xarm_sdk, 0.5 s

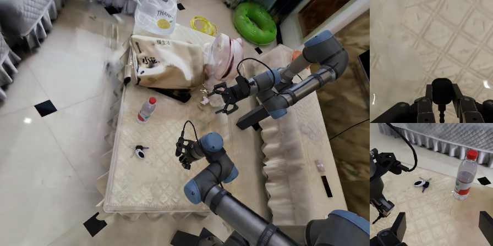R 449 102 294, 43 70 -57, 85 -53 0, 87. L 373 306 75, 0 0 -100, 39 -92 0, 26. Camera 542 692 957, -6 -53 -84, -77 -52 38
right.set_servo_cartesian([449.3, 102.0, 294.1, -179.9, -55.1, 57.9])
right.set_gripper_position(846)
left.set_servo_cartesian([372.5, 306.3, 74.7, 179.8, 0.1, 22.8])
left.set_gripper_position(252)

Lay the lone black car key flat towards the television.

right.set_servo_cartesian([449.1, 102.2, 294.3, -179.9, -55.2, 57.8])
right.set_gripper_position(850)
left.set_servo_cartesian([278.9, 244.5, 43.6, 179.8, 0.4, 24.4])
left.set_gripper_position(1)
